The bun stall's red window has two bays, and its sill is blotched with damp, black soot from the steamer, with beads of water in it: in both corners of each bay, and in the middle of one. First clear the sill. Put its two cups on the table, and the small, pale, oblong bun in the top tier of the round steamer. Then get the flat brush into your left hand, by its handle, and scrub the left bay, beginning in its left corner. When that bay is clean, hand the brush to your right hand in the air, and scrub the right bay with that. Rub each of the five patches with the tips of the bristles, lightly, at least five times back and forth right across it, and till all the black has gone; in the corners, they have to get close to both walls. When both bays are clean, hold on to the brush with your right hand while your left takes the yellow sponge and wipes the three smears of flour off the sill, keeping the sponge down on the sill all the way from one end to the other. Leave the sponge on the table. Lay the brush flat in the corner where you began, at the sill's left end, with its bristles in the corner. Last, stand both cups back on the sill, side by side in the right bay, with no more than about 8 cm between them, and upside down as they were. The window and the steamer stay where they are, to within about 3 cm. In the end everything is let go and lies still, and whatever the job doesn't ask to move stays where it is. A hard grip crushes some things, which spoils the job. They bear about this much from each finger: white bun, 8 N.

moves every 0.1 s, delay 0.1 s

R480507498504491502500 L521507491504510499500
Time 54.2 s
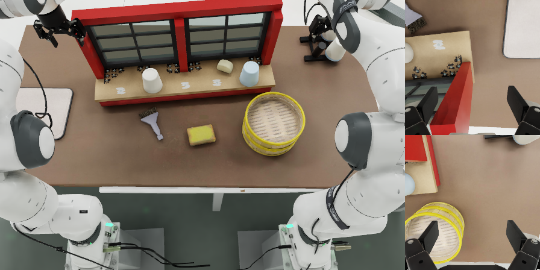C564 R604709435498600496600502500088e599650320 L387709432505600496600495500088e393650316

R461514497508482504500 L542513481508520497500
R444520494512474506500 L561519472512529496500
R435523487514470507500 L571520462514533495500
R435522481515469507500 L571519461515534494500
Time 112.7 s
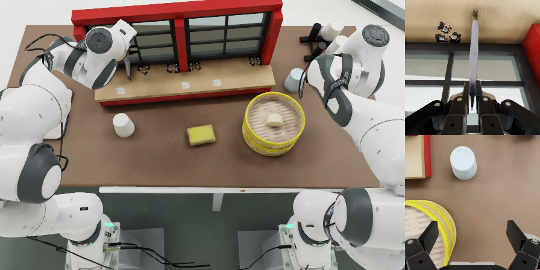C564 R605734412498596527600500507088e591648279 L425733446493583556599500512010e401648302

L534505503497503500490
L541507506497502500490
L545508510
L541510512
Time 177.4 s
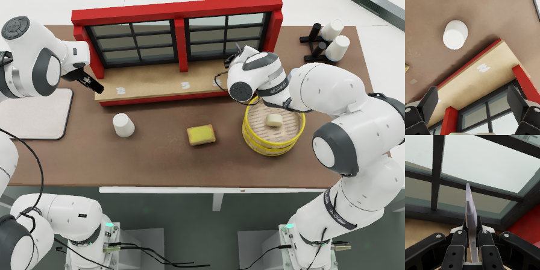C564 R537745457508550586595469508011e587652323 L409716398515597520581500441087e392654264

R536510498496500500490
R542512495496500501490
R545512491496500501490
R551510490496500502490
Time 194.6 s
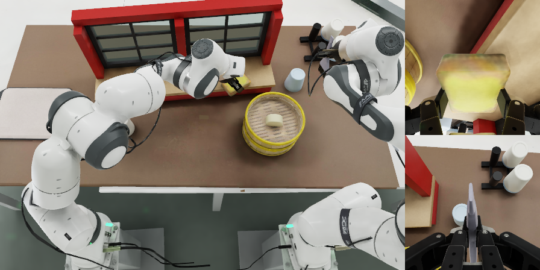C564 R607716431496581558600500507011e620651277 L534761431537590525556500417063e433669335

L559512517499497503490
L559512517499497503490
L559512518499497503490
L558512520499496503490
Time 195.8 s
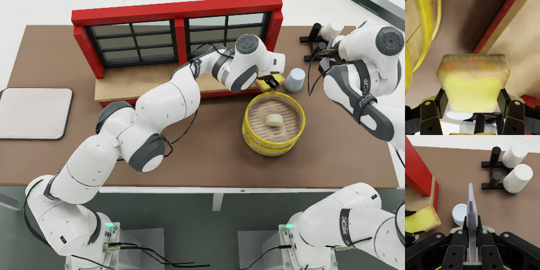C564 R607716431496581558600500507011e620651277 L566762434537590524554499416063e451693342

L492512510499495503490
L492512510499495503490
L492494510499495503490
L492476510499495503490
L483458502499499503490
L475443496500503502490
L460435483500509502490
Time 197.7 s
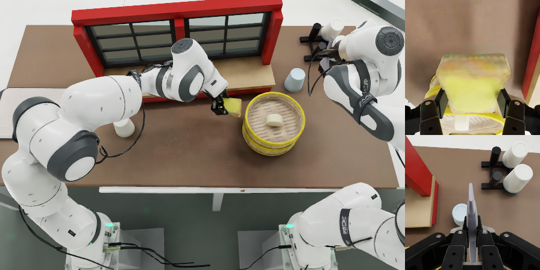C564 R607716431496581558600500507011e620651277 L520757399542590493485499401063e418656323

L433531443502524500490
L447531455502518500490
L462532467501512500490
L478525481501506500490
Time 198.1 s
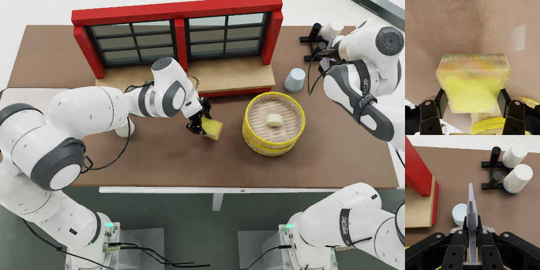C564 R607716431496581558600500507011e620651277 L503771385539590483462499407063e412652317

L489520490
L496510497
L500503500
L502499501
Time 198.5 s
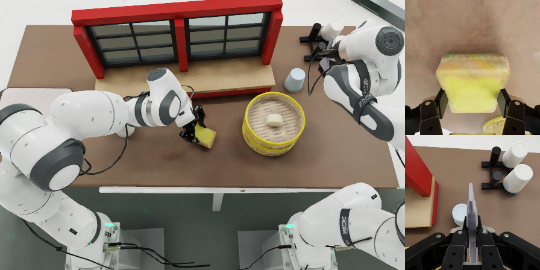C564 R607716431496581558600500507011e620651277 L498778382538591482459500409063e412652317

L502497501
L502496501
L502496501
L501497502
L501497502
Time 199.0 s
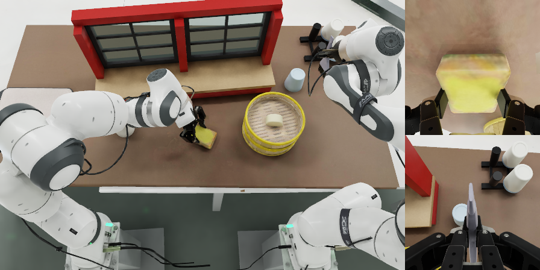C564 R607716431496581558600500507011e620651277 L498778381538591483459500409063e412652317

L501497502
L501497501
L501497501
L501498500
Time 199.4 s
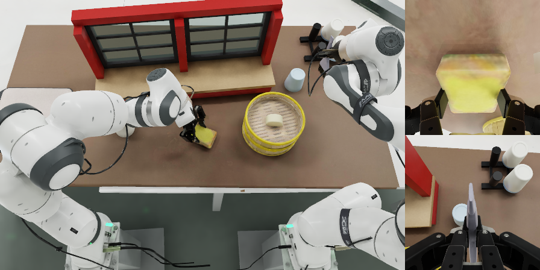C564 R607716431496581558600500507011e620651277 L498778382539591483459500409063e412652317

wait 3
L500502499
L500505499
L500505499
L500505499
L499505499500500501525
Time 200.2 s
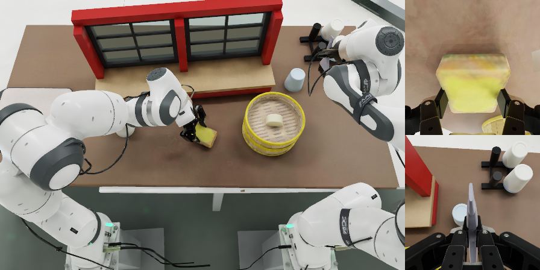C564 R607716431496581558600500507011e620651277 L499778382539590483459500409063e412652317

L499505499500500501525
R477500490497493503490 L499505499500500501525
R453499479494485506490 L499505499500500501518
R432498469491478509490 L492486503500500500505
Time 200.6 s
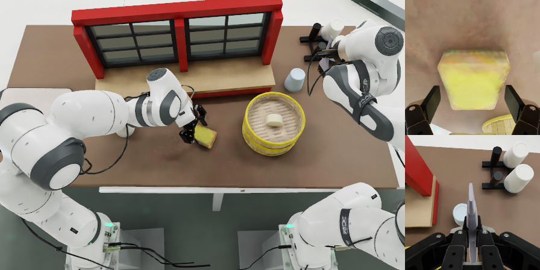C564 R605716430495581558600501508011e621652277 L499778382539590482459500409085e412652317

R421495462489474511490 L485467507
R420493460489472512490 L481445511504505500500
R422493461488472513490 L478426513508510501500
R423492462488472513490 L480412513514517502489
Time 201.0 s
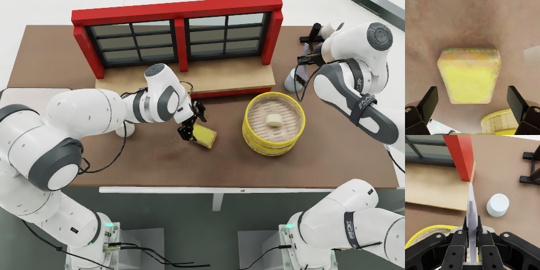C564 R582716421476585546595511529011e627654277 L497773385539590482457501410087e410652315

R424491464488472513490 L483406512518522502489
R423491465488472512490e510499529 L485405511520525502483
R423490466488472512490e503496534 L486407512520526502493
R423490467489472512490 L485410513520527503487
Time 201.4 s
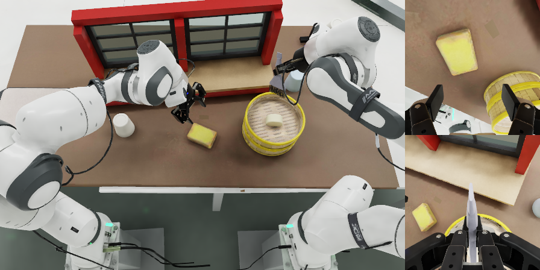C564 R558715410456586528582526550011e633655283 L495746389537592490439516423073e403649305

R423491470489472511490 L485412515521527503492
R422492472488472511490 L486413516521526503486
R422493473488473511490 L487413516521526503492
R421493475489473510490 L487413515521526504486
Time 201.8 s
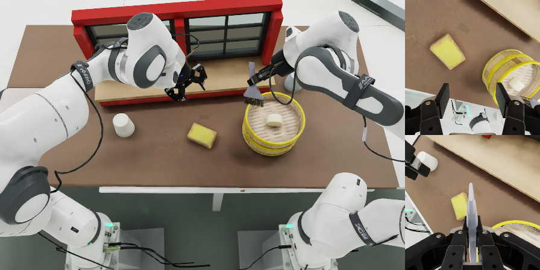C564 R536713398442581505563542566011e634654292 L494720395536593500420531448059e399648298

R421492475489473510490e450484546 L488413514521526504493
R420492475490473510490e438483543 L489414514520525504487
R420491476490473510490 L489415513520525504493
R442493488494481507490 L493438509517521503490
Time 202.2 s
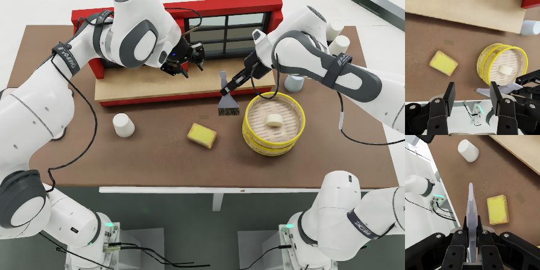C564 R513712387435573479539556573011e626651305 L493695400538592510410539480046e397647297

R463494499498488504490 L497460504514516503500
R481493505500494503490 L503497497508509504500
R491490504500496504490 L508523491505505504500
R494488502500496505490 L505524493503502503500
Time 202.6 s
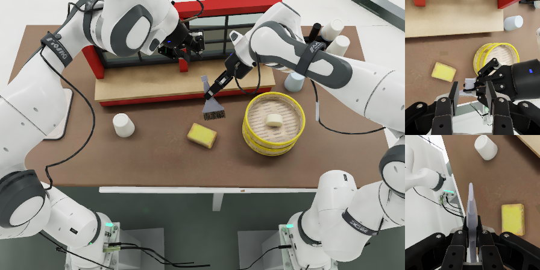C564 R502714386437571470531559575011e614649310 L495684401540591514408540501038e397647297

R494489501500496505490 L500518496503500503500
R494492501500497503490 L495508498503499502500
R494496501 L492501500503499502500
R494500501 L492498500503499502500
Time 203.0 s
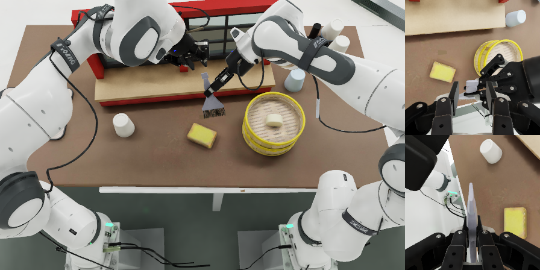C564 R502710386435568468526561575011e614649311 L498689399539591514408540502038e397647297

R496503501 L492498499503499502500
R498504501 L493498498
R500503501 L494498497
L494498497
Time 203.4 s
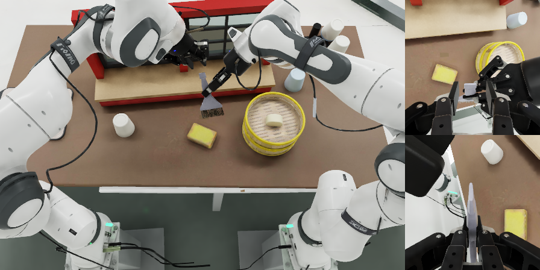C564 R501711386435569467526560576011e612649311 L497689400538591516408538504038e397647297

L495499497
R502498500 L497500498
R501498499
R501499499
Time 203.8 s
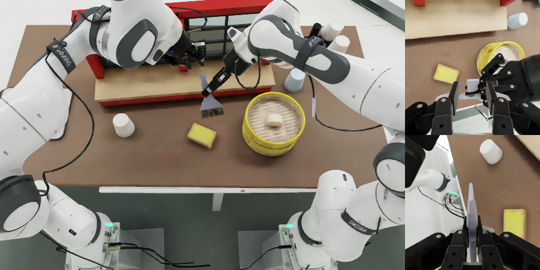C564 R501711386436569468526560576011e612649311 L495689399538591517408538503038e396647295

R501499498 L502501501
R501499498 L502500501
R501499499
hold
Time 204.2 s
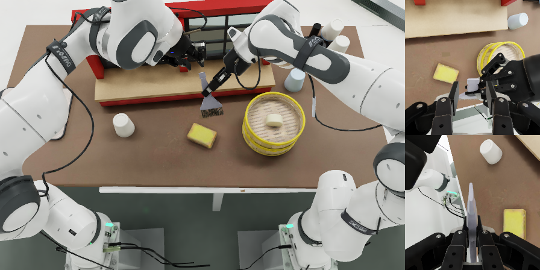C564 R501711386435569468526560576011e612649311 L495689399538591517408538503038e396647295

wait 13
L505509499500501501500
L510519497500501502500
L513527495500502503500
L514533494500502503500
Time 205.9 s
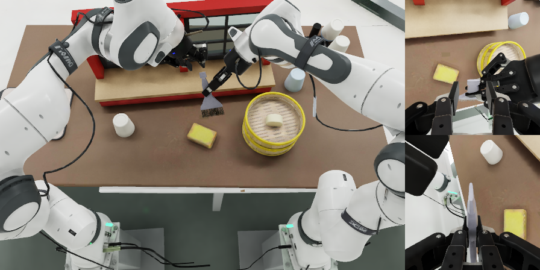C564 R501711386435569468526560575011e612649311 L497691398537591517407537503038e396647296

L511531493
L507527493
L501518494
L497511495
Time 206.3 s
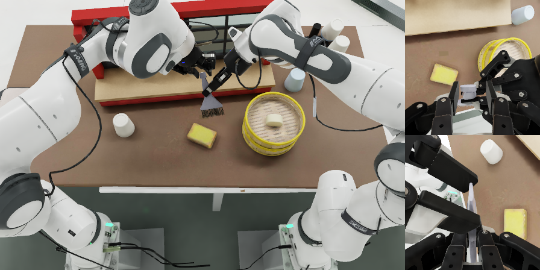C564 R501711386435569467526560575011e612649311 L501699397535592516406535505038e398648297

L496506496
L495504497
L495504497
L495504497
L496503496500499500462
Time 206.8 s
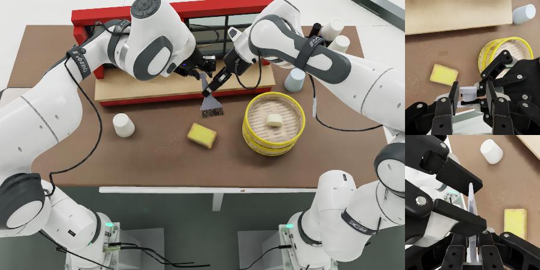C564 R501711386435569467526560575011e612649311 L502700397535592516406535505038e398648297

L496501496500499500462
L496499496500500500462
L498498496500500500479
L498498496500500500479
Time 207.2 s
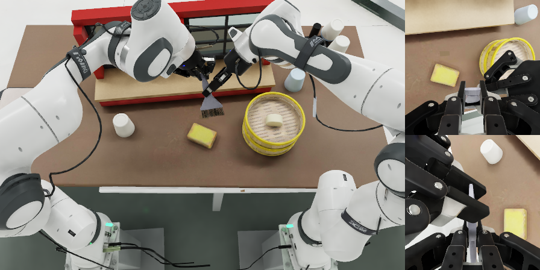C564 R501711386435569467526560575011e612649311 L501701397535592516406535504020e398648297

L498498497500500500479
R500500501500500500524 L499498497
R501501501500501500524 L499499498
R501501502500501500524
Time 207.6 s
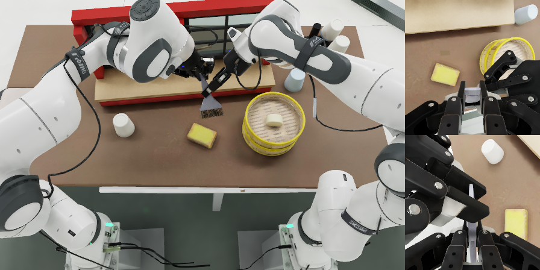C564 R501711386435569467526560576016e612649311 L501701396535592516406535504020e397647296

R501501502500501500513
R509491506
R517482510 L499501502
R524473514 L500501502
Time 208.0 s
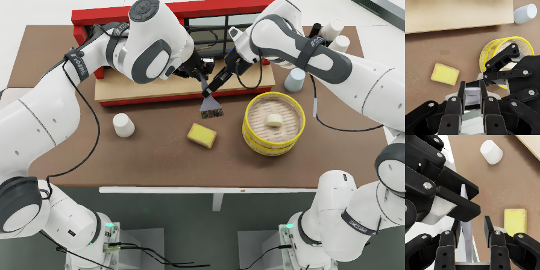C564 R502710387435569468526560575035e613649311 L501700396535592517406535505020e397647296

R530466516 L500501502
R549487527501510491508 L483507503497483495490
R566511537502521484508 L466514505494465490490
R578530543502529479516 L452519505493452486490
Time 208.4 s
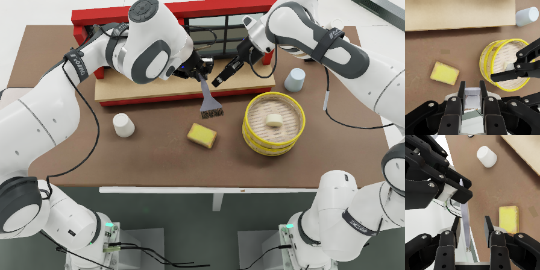C564 R512704393434570472532560574039e617649309 L499702397535592518407536495020e396648294

R581539543502533478509e515500471 L443521501492447484490
R581543542502535478516 L441520496492445483490
R580544543503535477508 L442519495493444482490
R580545544503536477516 L444520495493444482490
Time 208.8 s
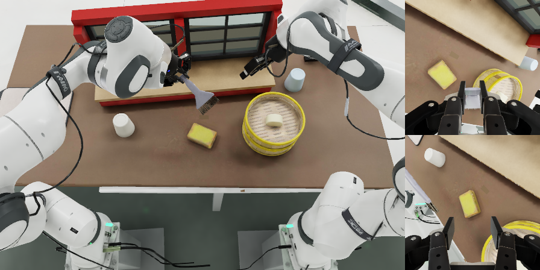C564 R538715407444583494566549557055e621649302 L483708400534590529430544445020e391648284

R579544545502536477509 L445520496493443482490
R580545547502536476516 L446521498493443482490
R582546550502536475508 L446521499493443482490
R583548553502536474516 L447521500494443482490e523515459
